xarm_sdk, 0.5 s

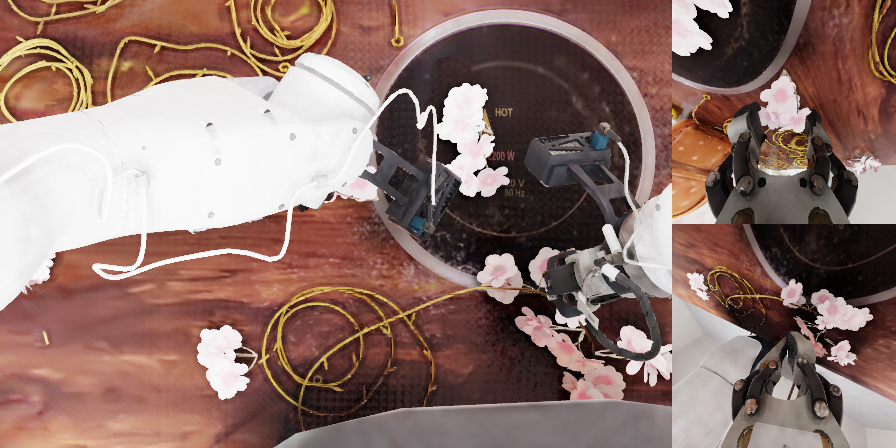R 278 -186 114, -6 37 -93, 14 -92 -38, 0. L 419 14 67, 10 -7 -99, -81 57 -12, 56. Camera 195 23 1038, 17 -1 -99, -7 -100 0
right.set_servo_cartesian([278.3, -185.8, 114.0, -157.9, -0.1, 9.0])
right.set_gripper_position(0)
left.set_servo_cartesian([419.0, 13.9, 66.6, -172.9, -0.1, -125.3])
left.set_gripper_position(399)

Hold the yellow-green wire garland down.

right.set_servo_cartesian([278.5, -173.0, 111.2, -157.9, -0.1, 9.0])
left.set_servo_cartesian([382.5, 63.0, 67.8, -173.3, 0.1, -130.5])
left.set_gripper_position(325)
